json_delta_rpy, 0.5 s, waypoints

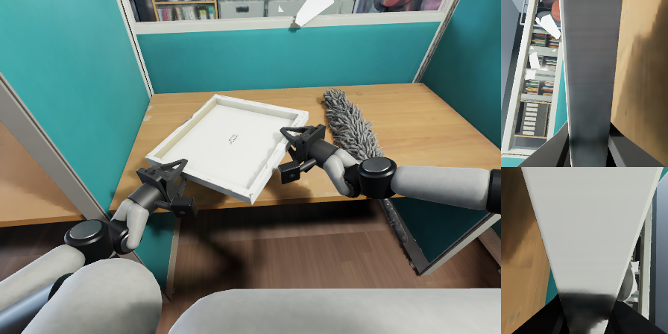R 541 -22 163, 74 67 -9, 0 13 99, 22. L 465 217 131, 85 -53 0, -6 -9 -99, 22. Base. Camera 65 61 544, 69 0 -72, 0 -100 0

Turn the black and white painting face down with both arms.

{"right": {"position": {"x": -1.8, "y": 2.3, "z": -0.1}, "rotation": {"roll": 0.5, "pitch": -0.4, "yaw": 0.5}, "grip": 0.67}, "left": {"position": {"x": 0.7, "y": 3.9, "z": -3.5}, "rotation": {"roll": 0.4, "pitch": -0.2, "yaw": 0.5}, "grip": 0.00}, "base": {"forward": -0.1, "left": 0.0, "turn_left": 0.0}}
